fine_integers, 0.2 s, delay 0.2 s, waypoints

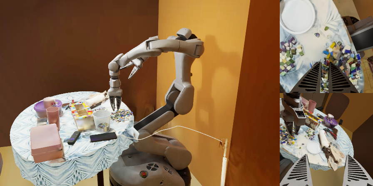R 378 -269 228, 79 0 -62, 33 -85 42, 119. L 527 -18 34, 0 0 -100, -89 45 0, 22. Camera 951 1692 802, -32 -88 -34, -94 34 0
37839,-26912,22800,25262,7234,12308,11890,52678,-1754,3384,-16521,26696,17,2208

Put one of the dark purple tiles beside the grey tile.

37840,-26912,22801,25261,7234,12308,11890,52694,-1833,2751,-16526,26681,-4,2164
